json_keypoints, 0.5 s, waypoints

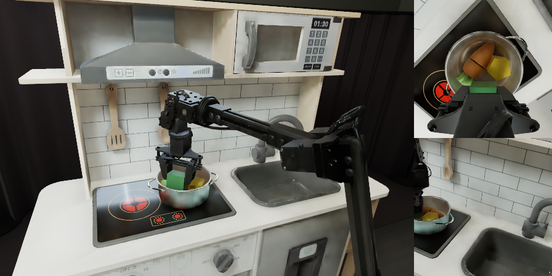R 355 134 70, 4 -1 -100, -69 -72 -2, 38. Camera -100 291 351, 83 -40 -38, -42 -91 3
{"arm": {"points": [350.3, 135.5, 190.2, 375.3, 155.4, 70.9, 335.3, 113.6, 69.6]}}

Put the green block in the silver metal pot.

{"arm": {"points": [350.6, 135.8, 176.7, 362.4, 141.8, 57.0, 348.6, 127.3, 56.6]}}
